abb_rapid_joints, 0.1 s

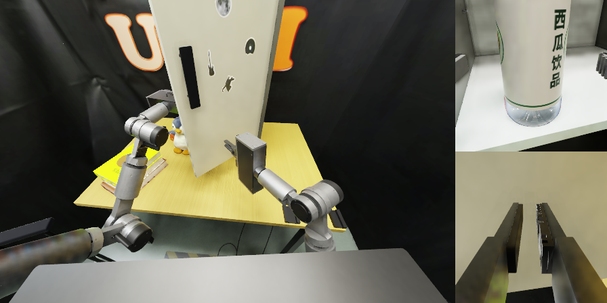R joints 119 -107 -113 -116 -1 68 88, 543 -13 301, 87 46 -16, -14 -8 -99, 10. L joints -127 -108 116 -99 10 50 -9, 779 120 411, 92 -39 -1, -39 -92 0, 91. Torso joints 543. Base. Head -2 42. Camera 142 -3 634, 74 -2 -67, -4 -100 -1
T_ROB_R: MoveAbsJ [119.2,-106.7,-112.8,-116.0,-0.6,68.5,87.8], vmax, fine, tool0;
T_ROB_R: g_MoveTo 10.0;
T_ROB_L: MoveAbsJ [-126.6,-107.8,116.3,-98.9,10.5,50.2,-9.3], vmax, fine, tool0;
T_ROB_L: g_MoveTo 90.9;
Set_torso [543.2];
Set_base [0.0,0.0,0.0];
Set_head [-1.9,41.9];

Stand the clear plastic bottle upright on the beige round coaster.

T_ROB_R: g_MoveTo 9.7;
T_ROB_L: MoveAbsJ [-127.9,-108.2,115.7,-95.5,10.5,48.2,-9.5], vmax, fine, tool0;
T_ROB_L: g_MoveTo 92.0;
